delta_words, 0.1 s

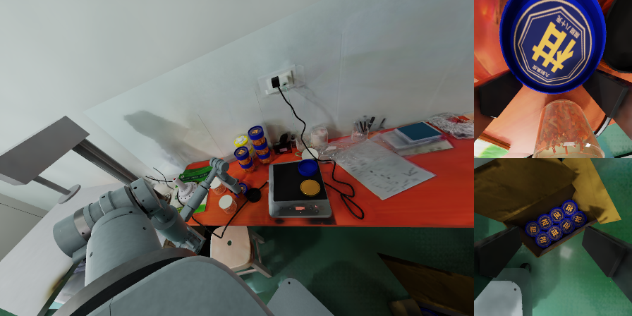R 482 943 -161, 30 91 29, 67 2 -74, 88. L -302 776 521, 0 100 0, 71 0 -70, 86. Base. Head 50 54. Camera 798, -26 66 71, 93 36 0

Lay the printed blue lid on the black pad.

R right 0 tipaway 0 close 1 L up 12 near 6 tipnear 1 close 3 B500500500 E500500
